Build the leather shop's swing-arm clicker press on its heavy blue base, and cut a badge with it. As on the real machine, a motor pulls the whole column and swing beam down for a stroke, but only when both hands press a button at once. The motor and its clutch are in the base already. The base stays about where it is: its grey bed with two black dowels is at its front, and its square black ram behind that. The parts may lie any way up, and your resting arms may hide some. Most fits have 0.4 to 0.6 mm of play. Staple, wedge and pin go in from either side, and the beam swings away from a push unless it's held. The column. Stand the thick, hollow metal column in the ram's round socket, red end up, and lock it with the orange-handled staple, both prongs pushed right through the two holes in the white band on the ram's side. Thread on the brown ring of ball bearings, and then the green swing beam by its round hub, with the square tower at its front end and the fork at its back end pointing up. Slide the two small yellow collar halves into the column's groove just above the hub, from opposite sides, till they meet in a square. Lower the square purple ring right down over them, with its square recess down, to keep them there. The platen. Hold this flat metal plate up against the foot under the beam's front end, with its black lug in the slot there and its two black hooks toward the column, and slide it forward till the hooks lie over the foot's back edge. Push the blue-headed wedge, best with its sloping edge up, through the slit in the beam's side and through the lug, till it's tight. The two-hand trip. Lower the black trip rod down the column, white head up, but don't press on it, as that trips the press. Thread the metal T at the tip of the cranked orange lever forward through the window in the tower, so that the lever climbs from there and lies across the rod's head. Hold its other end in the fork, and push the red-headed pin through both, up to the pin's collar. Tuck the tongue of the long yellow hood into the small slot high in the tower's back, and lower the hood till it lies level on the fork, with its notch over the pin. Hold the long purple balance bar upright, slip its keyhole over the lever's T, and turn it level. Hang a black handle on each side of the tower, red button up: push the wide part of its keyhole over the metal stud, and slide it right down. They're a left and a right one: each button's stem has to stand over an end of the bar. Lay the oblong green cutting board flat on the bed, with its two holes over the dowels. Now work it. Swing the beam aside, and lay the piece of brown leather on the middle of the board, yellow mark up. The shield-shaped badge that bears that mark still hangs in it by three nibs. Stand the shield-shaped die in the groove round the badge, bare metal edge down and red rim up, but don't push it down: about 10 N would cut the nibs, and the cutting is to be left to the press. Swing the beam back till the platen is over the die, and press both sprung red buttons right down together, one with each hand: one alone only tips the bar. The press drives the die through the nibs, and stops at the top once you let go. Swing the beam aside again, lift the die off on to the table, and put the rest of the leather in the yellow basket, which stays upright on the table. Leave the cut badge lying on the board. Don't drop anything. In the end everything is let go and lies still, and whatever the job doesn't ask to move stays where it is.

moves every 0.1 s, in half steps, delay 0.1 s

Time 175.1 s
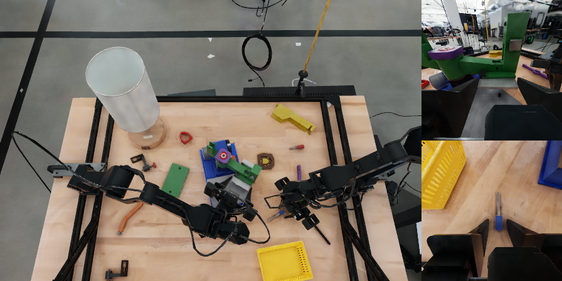C566 R560762298461588473447503585030 L523741321549527583586503449068

hold
hold
R498500501501500502471
R498500501501500502471
R501502502500500500483
R500500500500500500490
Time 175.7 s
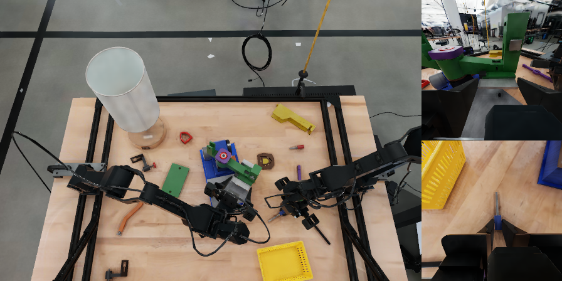C566 R560762298461588474447502585011 L523741321549527583586503449068

R502500499500500500490
R502500499500500500490
hold
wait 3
R500482500
R500462500
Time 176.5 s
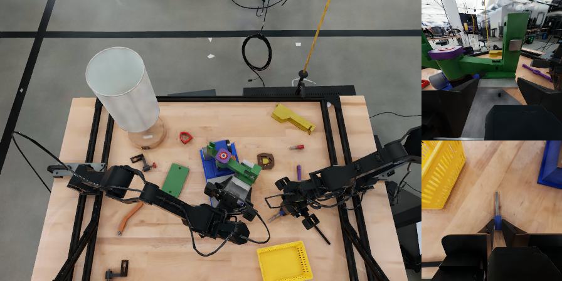C566 R560761298461588474448502585011 L523741321549527583586503449068

R493442528505494494490
R486434555513490488490
R486446568512486486490
R488460564508486484490
R485466564506488485490
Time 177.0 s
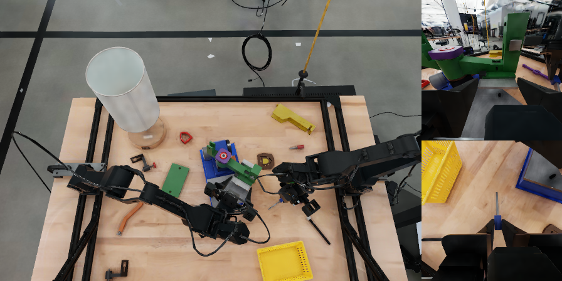C566 R558749309470593478443501582011 L523741321549527583586503449068

R492478539504492492490
R492478539500490493490
R488472551496488488490
R485464564496484488490
R492480539497490492490
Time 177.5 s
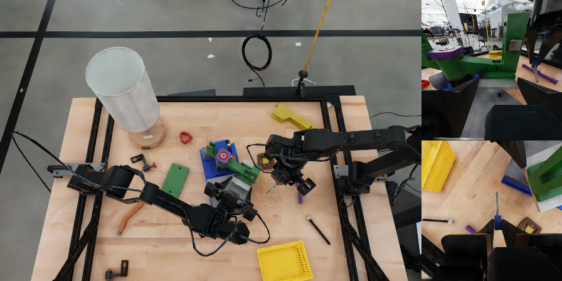C566 R556742322482596477435506576011 L523741321549527583586503449068

R489478538495490496490
R487474550491486494490
R482464563489482496490
R482468563487480500490
R478468564485480504490
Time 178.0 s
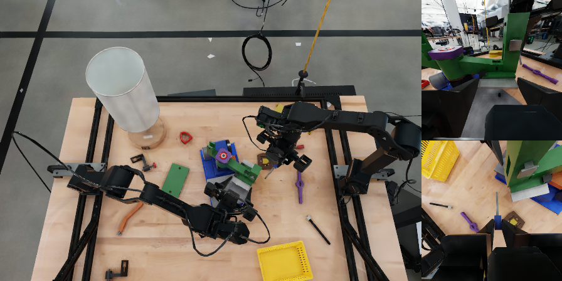C566 R553735335491594469427515567011 L523741321549527583586503449068

R482474553486482505490
R474482549488482514490
R467488547489480518490
R474492535492486516490
R474510509500492517490
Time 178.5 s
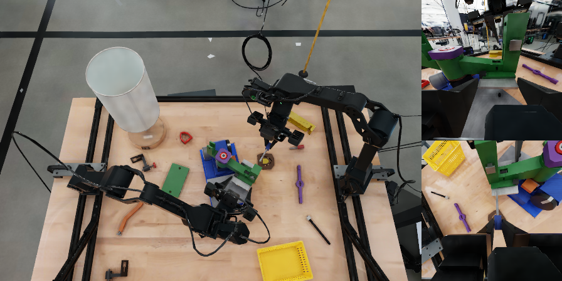C566 R546731348488590457416513552011 L523741321549527583586503449068

R475522494503496518490
R474524492504496519490
R480514497504498515490
R487510492502500509490
R488508491
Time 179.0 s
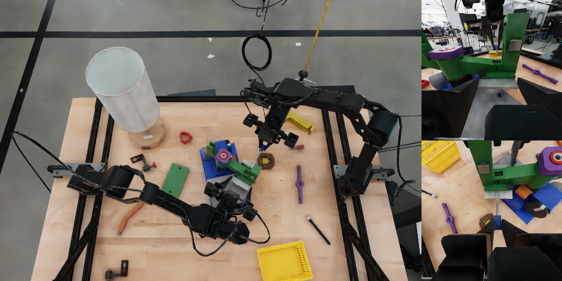C566 R542735348478588458413502549011 L523741321549527583586503449068

R490508490
R493508490
R494506492501500502490
R494506492
R492504493
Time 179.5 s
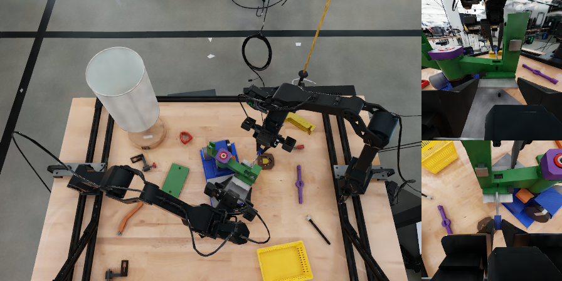C566 R540737345477588458413501549011 L523741321549527583586503449068

R495504494500498503490
R498504497
hold
hold
hold
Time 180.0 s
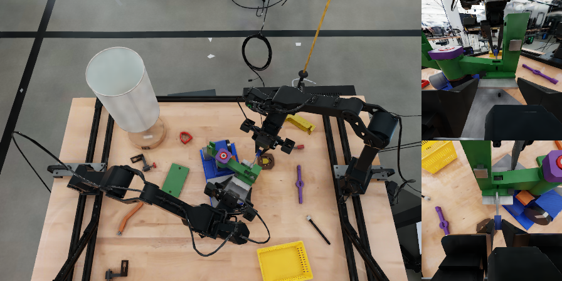C566 R539738344476588458413500549011 L523741321549527583586503449068

hold
hold
R496500498
R495500496500502500490
R494498495
R495500494498504501490
R496498495
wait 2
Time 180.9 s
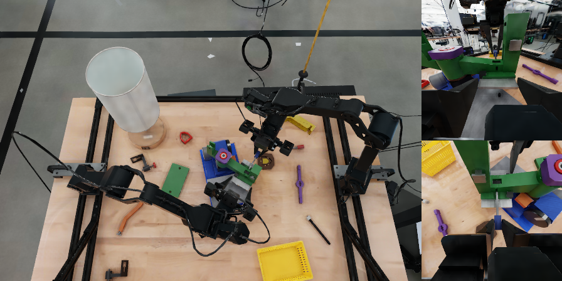C566 R538738343475587458414499550011 L523741321549527583586503449068

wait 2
R498500497
R494500492
R494502489
R494502489
R494500489
R496500491
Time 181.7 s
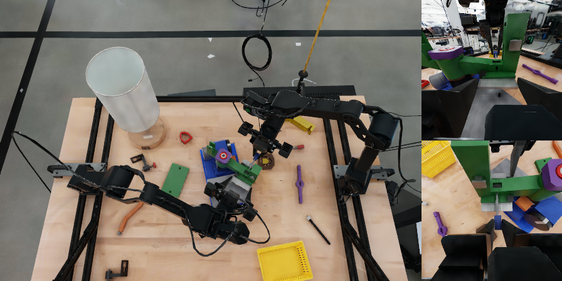C566 R537738341475587458414499550011 L523741321549527583586503449068

R495500494
R495502494
R495500494
R495500494
hold
